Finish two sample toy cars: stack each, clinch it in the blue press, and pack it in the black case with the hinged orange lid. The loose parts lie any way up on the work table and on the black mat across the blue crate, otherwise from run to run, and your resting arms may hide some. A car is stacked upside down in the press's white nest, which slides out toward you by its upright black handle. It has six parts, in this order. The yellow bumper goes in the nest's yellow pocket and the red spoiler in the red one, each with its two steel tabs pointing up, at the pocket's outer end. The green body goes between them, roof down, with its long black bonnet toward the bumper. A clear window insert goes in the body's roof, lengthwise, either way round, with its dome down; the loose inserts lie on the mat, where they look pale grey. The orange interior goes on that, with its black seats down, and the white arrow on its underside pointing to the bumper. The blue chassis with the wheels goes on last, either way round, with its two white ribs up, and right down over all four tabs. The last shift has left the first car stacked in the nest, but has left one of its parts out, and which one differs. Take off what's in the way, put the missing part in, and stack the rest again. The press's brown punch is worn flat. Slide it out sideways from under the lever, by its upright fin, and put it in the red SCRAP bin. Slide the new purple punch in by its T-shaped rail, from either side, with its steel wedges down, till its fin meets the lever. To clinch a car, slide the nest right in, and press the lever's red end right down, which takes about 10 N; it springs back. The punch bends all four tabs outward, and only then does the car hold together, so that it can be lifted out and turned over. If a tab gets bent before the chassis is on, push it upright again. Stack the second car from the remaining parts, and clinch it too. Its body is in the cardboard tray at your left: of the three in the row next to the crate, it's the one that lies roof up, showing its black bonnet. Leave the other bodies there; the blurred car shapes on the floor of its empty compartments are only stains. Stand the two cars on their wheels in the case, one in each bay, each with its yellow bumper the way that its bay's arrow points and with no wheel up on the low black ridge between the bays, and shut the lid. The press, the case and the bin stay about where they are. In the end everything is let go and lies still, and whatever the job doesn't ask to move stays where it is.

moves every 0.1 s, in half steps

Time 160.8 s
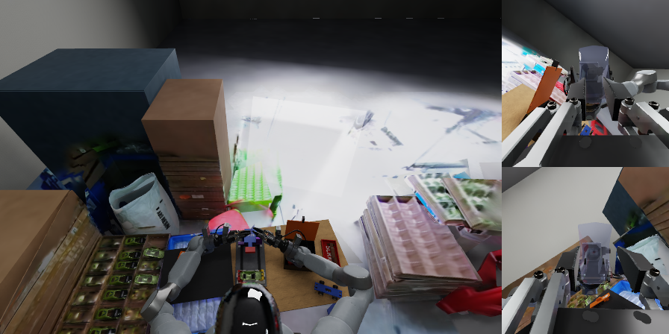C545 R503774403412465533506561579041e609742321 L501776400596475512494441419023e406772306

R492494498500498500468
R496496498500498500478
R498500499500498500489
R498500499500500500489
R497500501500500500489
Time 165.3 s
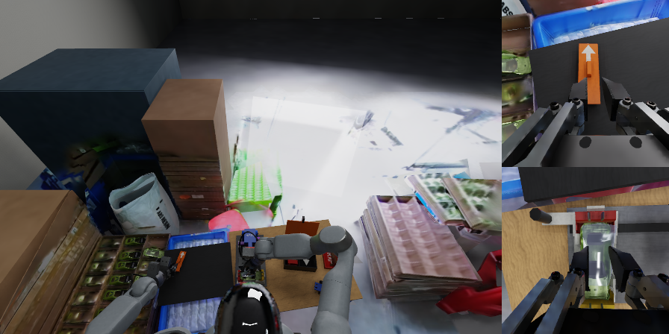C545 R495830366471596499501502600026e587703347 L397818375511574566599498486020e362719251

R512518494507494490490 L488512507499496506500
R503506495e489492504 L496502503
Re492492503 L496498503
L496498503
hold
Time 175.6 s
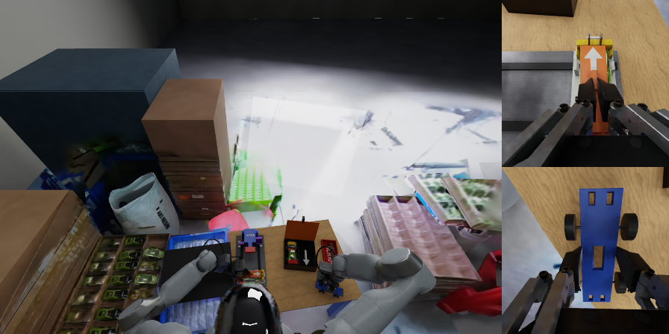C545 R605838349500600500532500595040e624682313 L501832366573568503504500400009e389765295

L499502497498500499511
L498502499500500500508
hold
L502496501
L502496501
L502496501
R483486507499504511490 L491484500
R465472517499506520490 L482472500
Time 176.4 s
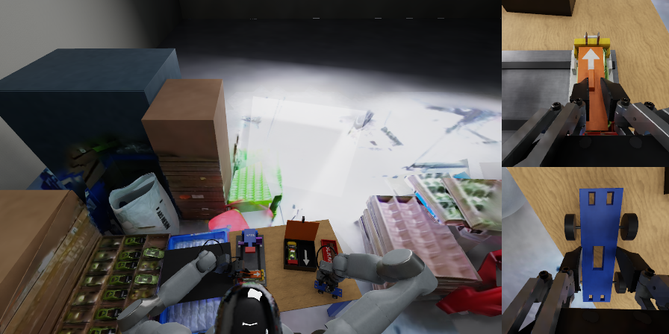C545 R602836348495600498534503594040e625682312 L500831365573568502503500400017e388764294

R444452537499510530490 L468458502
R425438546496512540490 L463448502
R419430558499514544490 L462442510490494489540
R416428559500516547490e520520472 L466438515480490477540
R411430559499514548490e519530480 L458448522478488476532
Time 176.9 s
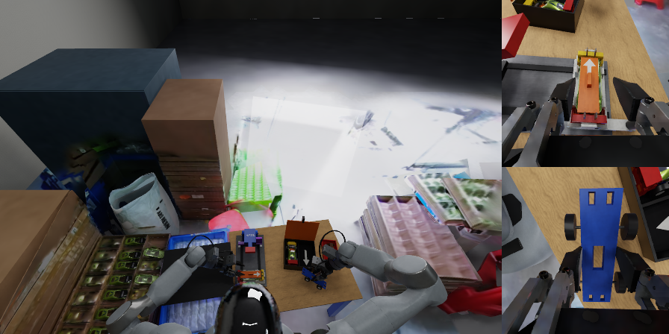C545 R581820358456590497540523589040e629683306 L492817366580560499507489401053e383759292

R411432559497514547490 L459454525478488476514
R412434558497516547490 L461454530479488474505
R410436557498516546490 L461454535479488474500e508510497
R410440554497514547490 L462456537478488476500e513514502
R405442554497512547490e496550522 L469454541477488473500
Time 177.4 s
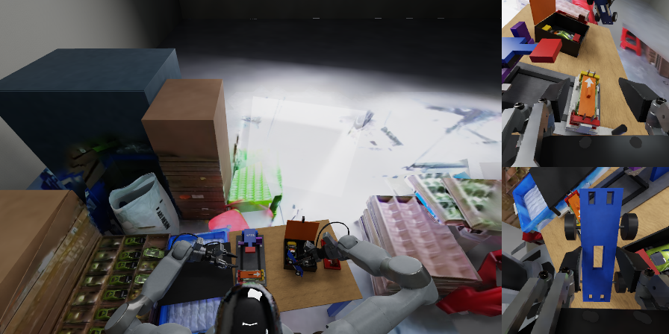C545 R555802371421562502536544582040e629691309 L483804372592538497510467406061e383760291

R408446553496514545490e493556523 L472456544477488473500
R402442555496514549490 L472456549476488475500
R401446552496514549490 L476454550477488473500
R401452552495514547490 L479454552479486474500
R401456550495512547490 L486456551477488473500
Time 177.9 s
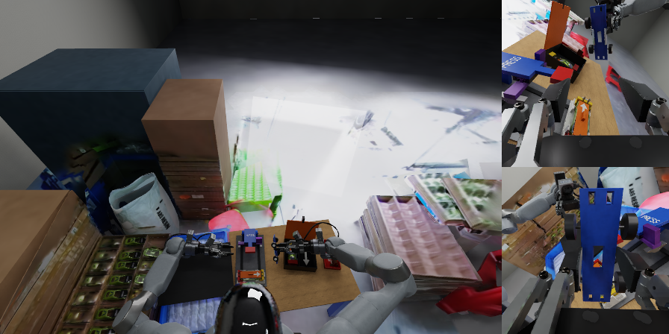C545 R530787385403521512523562575040e624706318 L478792383599514501508445417061e388763295

R396456550497512547490e466584534 L493454552477488473500e515500529
R396462550495514547490e461596530 L501460549480490477500e509496527
R395462552496516549490 L505470540484492483500
R408472542498512541490 L513476528487494485500
R424486532498508532490 L515482520489494486500
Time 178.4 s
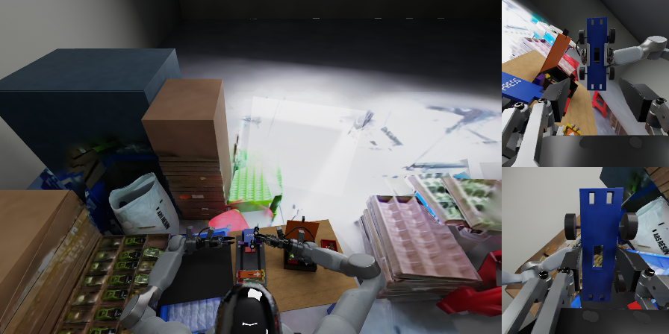C545 R504777396404482523504570571040e612726326 L480783393600496508503432427061e392764300

R446494529498508523490 L512484517492494489500
R454498522498508519490e465560503 L513490511493496492500e497492507
R478498514499504511490e483540494 L508492506496498494500e491488509
R495500506
R503498508 L496496505
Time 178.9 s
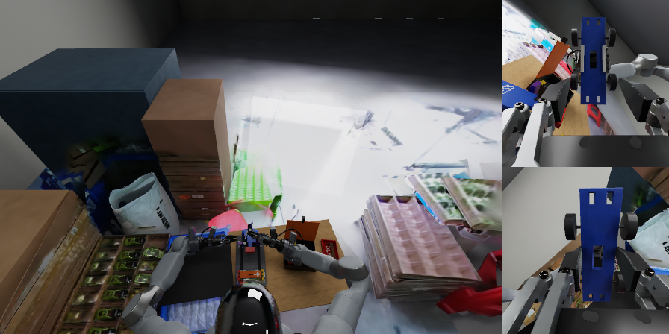C545 R496776399408472526499571570040e606736328 L483782394599491510501429430061e392764301

R503500504 L494496504
L496496505
L496498503
L499496502
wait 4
L520496505
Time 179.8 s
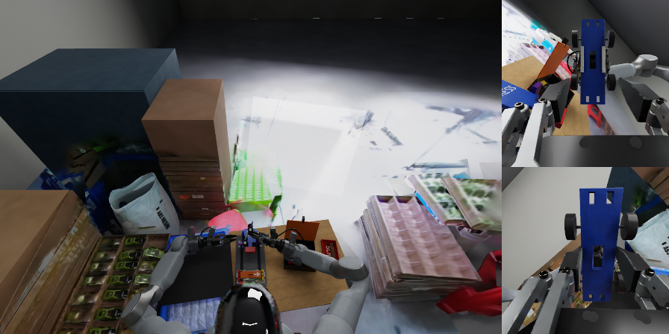C545 R497777400408472526499571570040e606736328 L483782395599491511501429430061e392764302

L539494508502502501500
L549490504
L545494504
L535498501e504496511
L531498500e499492511
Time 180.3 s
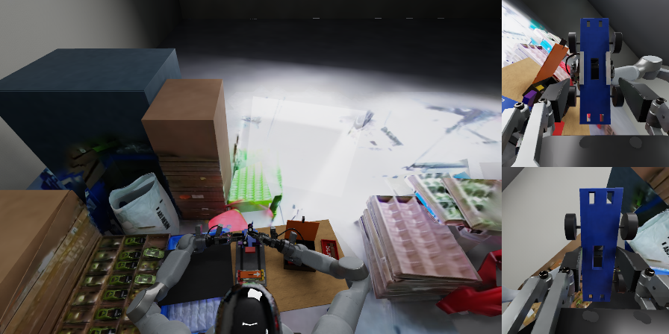C545 R497777400408472527499571570040e606736328 L493780396599491510501429429061e395765304

L522498500
L515498501
L509498500502500501468
L505498498502500501468
L503500499500500500479
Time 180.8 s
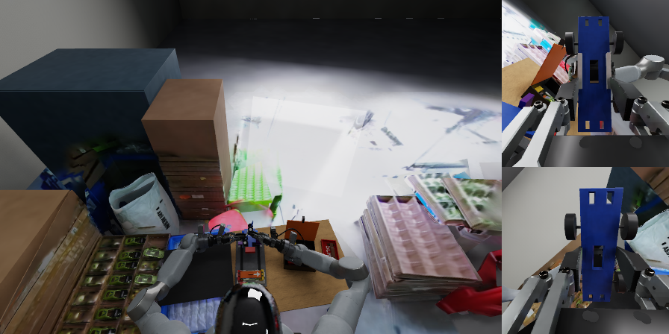C545 R497777400408472527499571570040e606736328 L495780397599492510501430429040e395765305

L500502500500500500491
L500502500500500500491
L500502500500500500491
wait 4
R500500500500500500514
R500500500500500500513
R500500500500500500510
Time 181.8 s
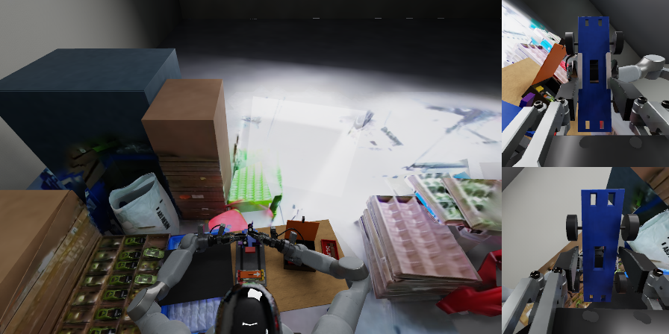C545 R497777400408472527499571570051e606736328 L495780397599492510501430429040e395765305

R498500499
hold
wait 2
R518504495
R534510490
R560522482500502496500
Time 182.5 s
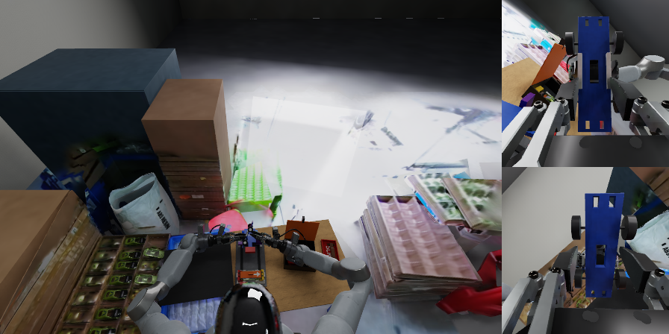C545 R501777399408472527499571571052e609735325 L495780397599492510501430429040e395764305

R572532475502502492500
R575546460504506478500e562482445 L488492497503502504490
R565556445508510464500e574466434 L477484493504502506490e468470502
R554552435508512464500 L501456479514508522490e454450504
R536552426508508464500 L536436462522514537490
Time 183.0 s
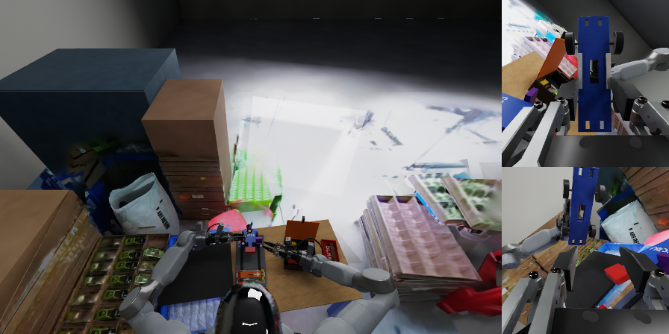C545 R518791387406496533523563574052e623728312 L494776394600504506508434425040e389759305

R523558420508508464500 L564444436526520537490
R520558421508510464500 L572486419527520540490
R512560415507508463500 L561538416525520541490
R508558415507508463500e534482439 L546558422526520539490e483464516
R505558416508510464500e527492440 L521586437525518541490e485462517
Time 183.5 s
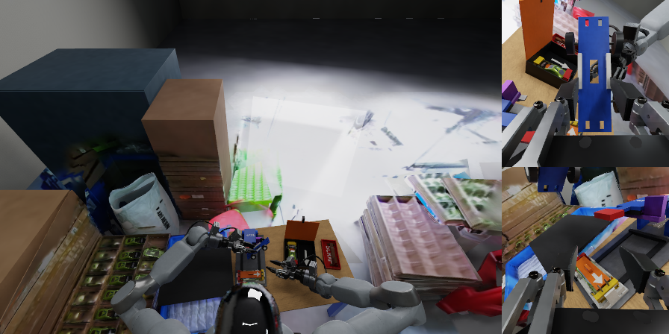C545 R524809368414526543550541576052e633719299 L508783376591541496514458410040e384750309

R504560418508510466500 L508594446527520542490
R501558414508510466500 L493598459524518543490
R502562412507510463500 L486598464522516542490
R501562414505508467500 L477596473525516541490
R502556421504508469500e500522482 L472598475525518541490
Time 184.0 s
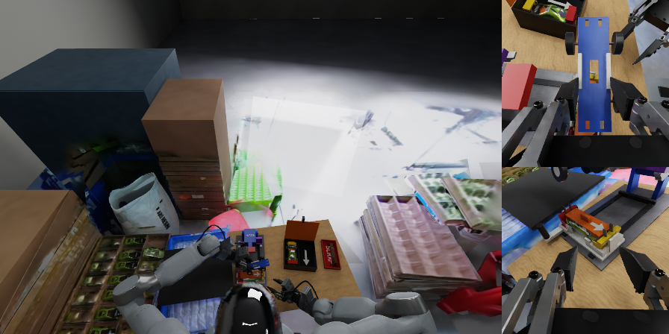C545 R527825349432548554567514573052e635720292 L504810368567574497511486402040e384745313

R505548434504506473500e498524486 L472580484519516534490
R503534448502506481500 L475564488514512527490e505482522
R504528464501504485500 L477546498513508520490e502480519
R501524465502502487500 L481534498510506516490
R501514480501500494500 L492516498505504507490
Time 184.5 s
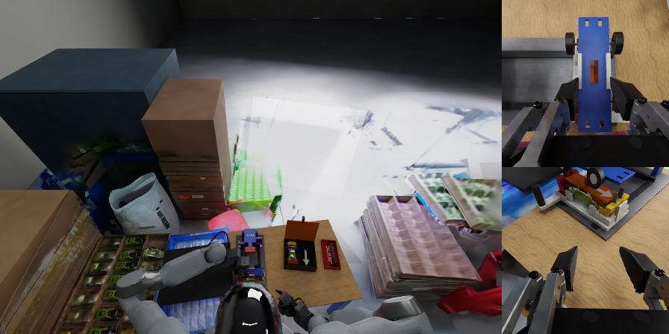C545 R529833339443556559572500570052e635724291 L498825365550586501503499400040e385743317

R498508486
L500498504
L498498504
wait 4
L499504502
L499510502
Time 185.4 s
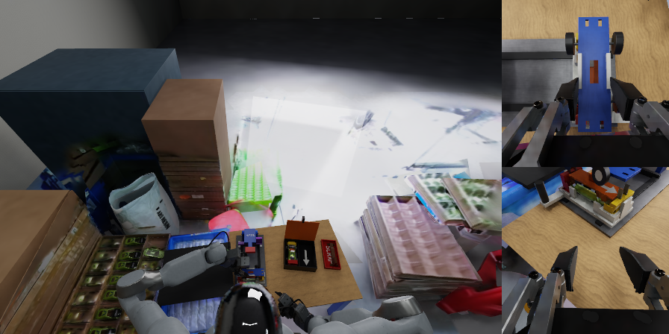C545 R528833338442557558571500570052e634725291 L498825365551586501503500400040e385742317

L497514501
L500516500
L501516498e502490510
L501510498e500488509
L499502502
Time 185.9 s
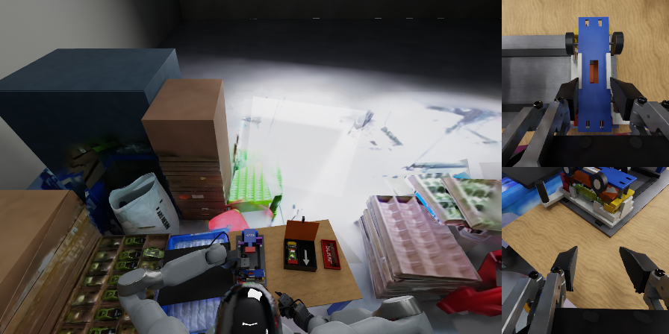C545 R528833338442557558571500570052e634725291 L498828365550586501503500400040e386742318

L498500504
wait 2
L499506502
L500510500
L501514498
L502514496
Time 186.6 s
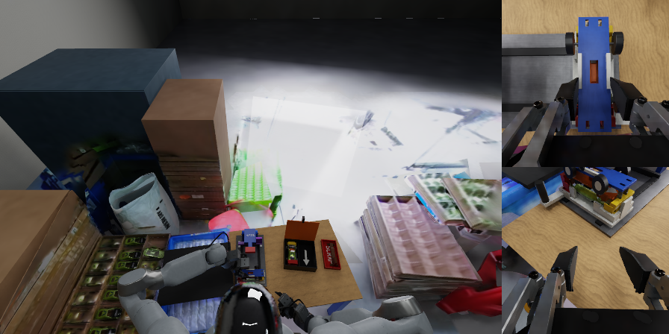C545 R528833338442557558571500570052e634725291 L498829366551586502503500400040e386742318

L501514498e504488511
L500514500e503486512
L497512501
L500512500
L500510500
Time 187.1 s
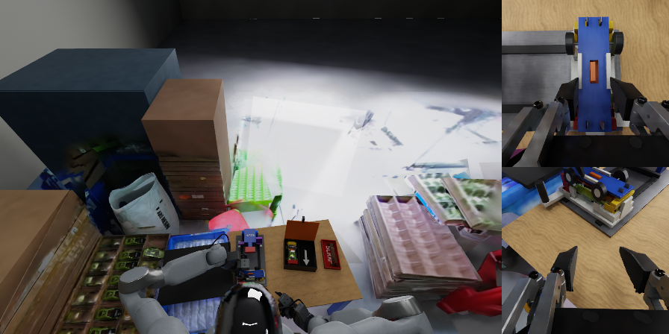C545 R528833338442557558571500570052e634725291 L498832366551586501503500400040e386740319

L500506500
hold
hold
hold
L500502500500500500514
L500502500500500500511
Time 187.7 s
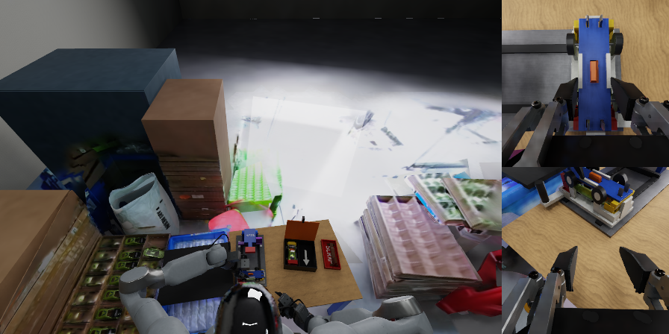C545 R528833338442557558571500570052e634725291 L498832366550586502503500400045e386740319

L501502498500500500508
hold
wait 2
R493484514496508503500 L493482497
R486468529493516505500 L486464498
R467438551492524512460 L470438499
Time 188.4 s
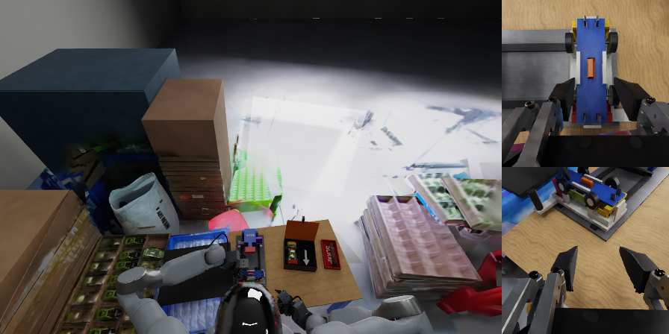C545 R528830342447559561577505563046e634724292 L495828365550586501503500400050e384738317

R459424562488530516460 L461422497500500496500
R446408574487534518460 L445442471501500489490
R445404582487538518479 L431468445502500486490
R437402585486538520494 L435504424498500486493
R439406586486536520500e466536552 L449522426498500486500
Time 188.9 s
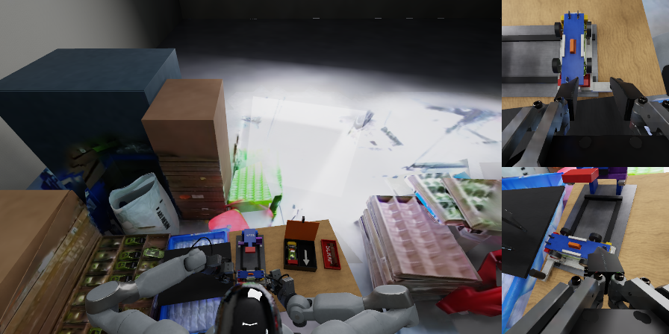C545 R518811361462563568592525530000e629728302 L480820354559580502503500400041e370729301

R438410592488536521500e453542560 L463534438499500488500
R439418595486538520500 L473534454499500493500
R438432601486538520500 L491528469498500495500
R441446609487540518500 L497526479500500496500
R456486592489534514500e421548557 L498516490
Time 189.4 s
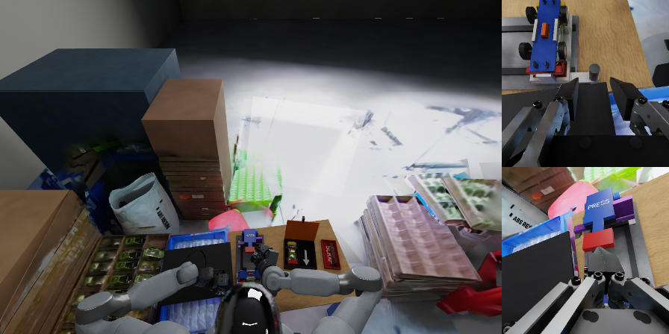C545 R503796385475568568591541493000e613737320 L477827345564576502502500400040e367728293

R464512574492526512500e435548533 L495506496
R485538540489522508500 L495500502
R490534524495516506500 L495500502
R497524510496508503500 L496500503
R499510502
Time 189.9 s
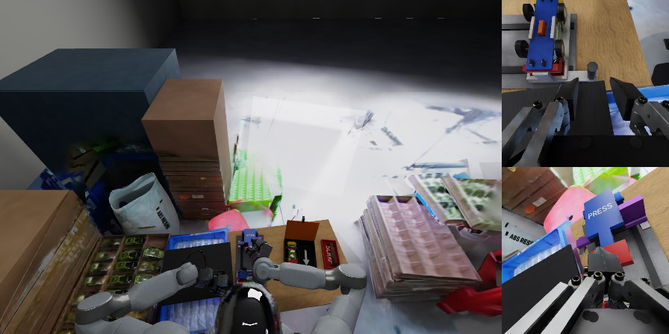C545 R500802393480571568586545478000e604744324 L477827345564576501502500400040e367729293

hold
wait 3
L511516501
L525532503501498503500
L532540498
L529538496
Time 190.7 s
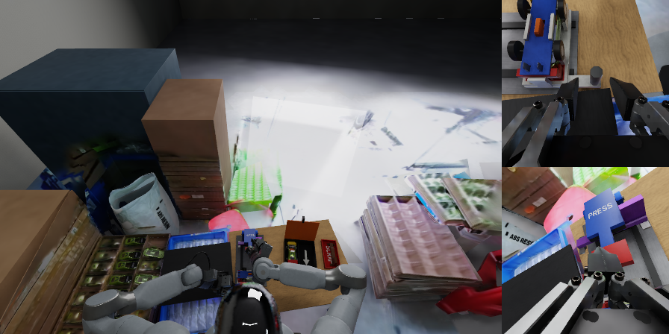C545 R500802393480571568586545478000e603745324 L481833346564577503503501400040e369733296

L521532497
L517524497
L512518497
L510516498
L505510498500500500468
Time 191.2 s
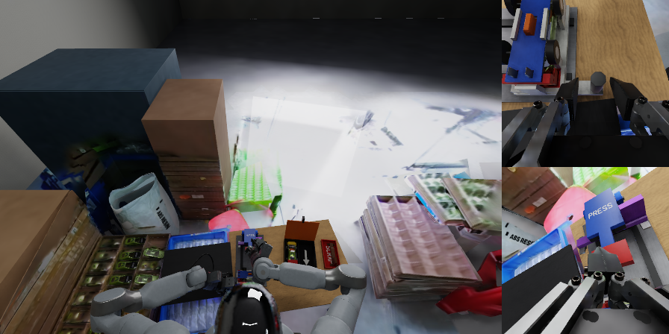C545 R500802393480571568586545478000e603745324 L485838346564577503503501400035e372736299

L502504496500500500468
L502502496498500499479
L501502498500500500493
L501502498500500500493
L501502498500500500493
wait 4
L500502518
L500502538
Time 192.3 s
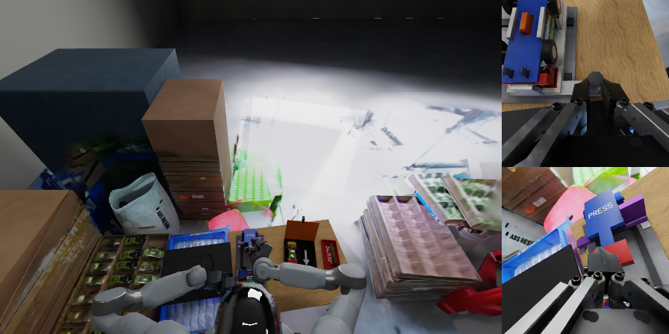C545 R500802393480571568586545478000e603745324 L485838347564577502503500400016e372737300

L498502564
L497502574
L497502576
L497502576
L496502578e527524526
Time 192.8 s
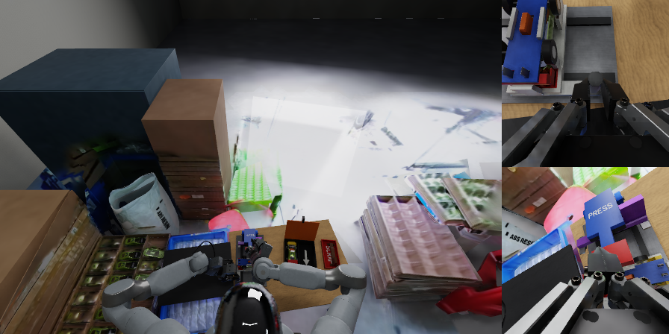C545 R500802393480571568586545478000e603745324 L484838364564577502503500400016e377739307

L497502576e528526525
L498502550
L498502541
L499502544
L498502541
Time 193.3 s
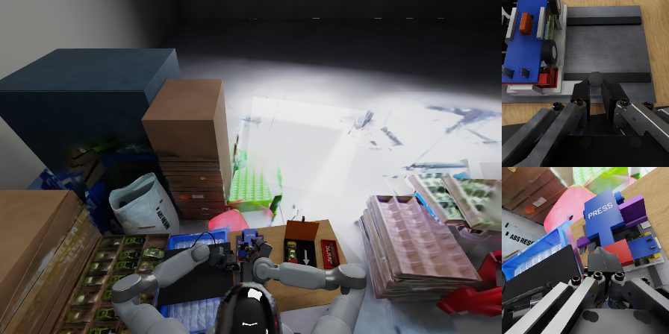C545 R500802393480571568586545478000e603745324 L484838376564577502503500400016e382743312

L497502534
L499502530
L498502528
L498502517
L498502514
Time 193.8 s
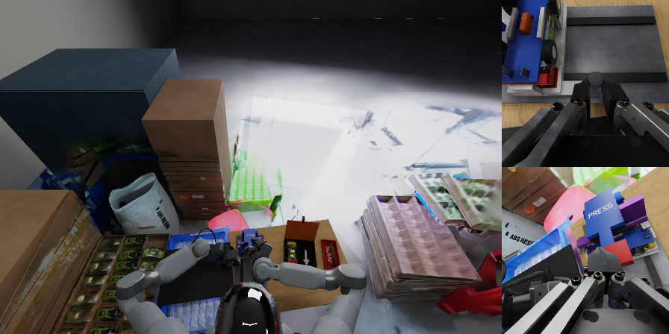C545 R500802393480571568586545478000e603745324 L484838381564577502503500400016e385743315

L498502517
L498502517
L498502513
L498502514
L498502517
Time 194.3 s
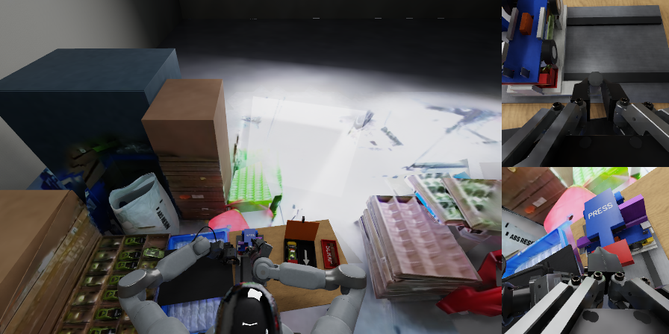C545 R500802393480571568586545478000e603745324 L484838384564577502503500400016e386743317

L498502513
L499502511
L499502511
L499502511
L499502511
L499502511
L499502511
L499502511
L499502511
R500516500 L499502511
R500530500500502500500 L499502511
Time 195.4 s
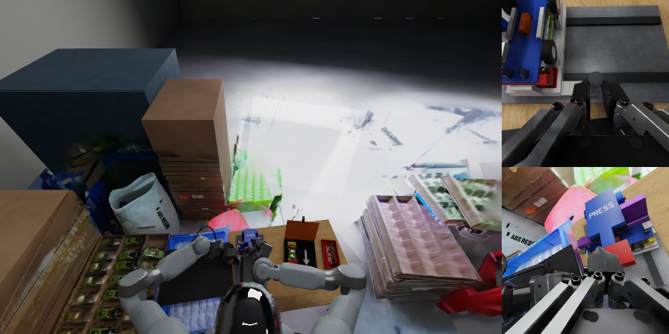C545 R499803393480570568586546478000e603745324 L484838384564577501502500400016e386743317

R504544497 L499502511
R502546496 L499502511
R504546491 L499502511
R504544487 L499502511
R502544481 L499502511
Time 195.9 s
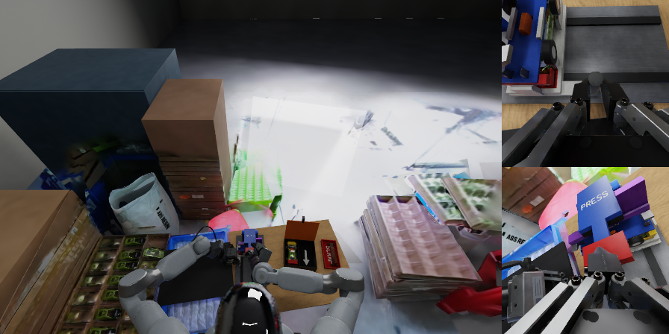C545 R499812392480569569586547478000e602749322 L484838384564577501502500400016e386743317

R504548478e495526482 L499502511
R505538480e496522485 L499502511
R505534485 L499502511
R503530488 L499502511
R505530489 L499502511
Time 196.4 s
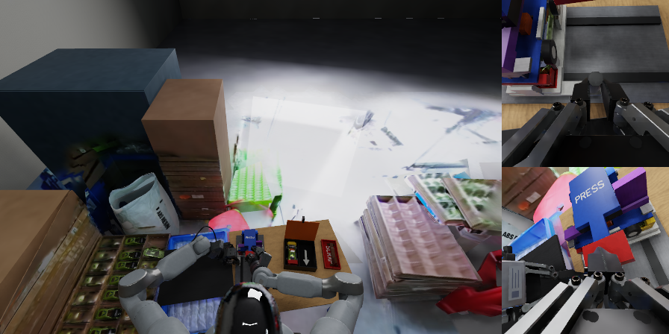C545 R499818390480569569585547478000e602753319 L484838384564577501502500400016e386743317

R505524489 L499502511
R506526487 L499502511
R506530487 L499502511
R506530487 L499502511
R507530486 L499502511
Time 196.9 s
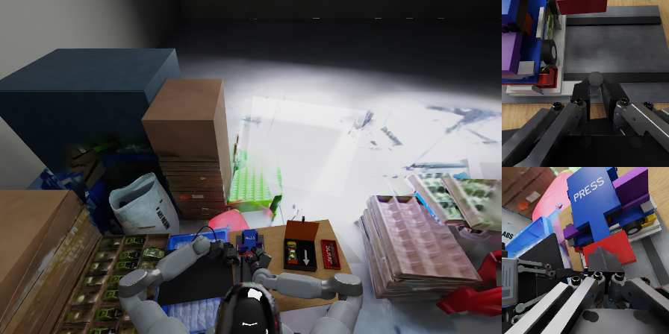C545 R499821389480569569585547478000e601754318 L484838384564577501502500400016e386743317

R507530486 L499502511
R508526488 L499502511
R508520488 L499502511
R507518490 L499502511
R507518490 L499502511
R507518490 L499502511
R507518490 L499502511
R507518490 L499502511
R507518490 L499502511
R507516490 L499502511
R507516490 L499502511
R507516490 L499502511
R507520490 L499502511
R508522488 L499502511
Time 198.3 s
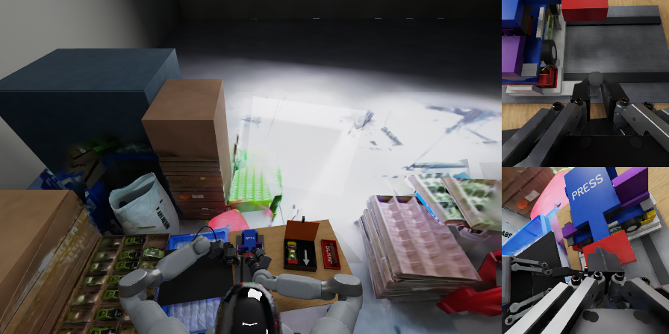C545 R499822389480569569585547478000e601754318 L484838384564577501502500400016e386743317

R508524488 L499502511
R508526488 L499502511
R508528488 L499502511
R509530486 L499502511
R500500500500500500500 L499502511
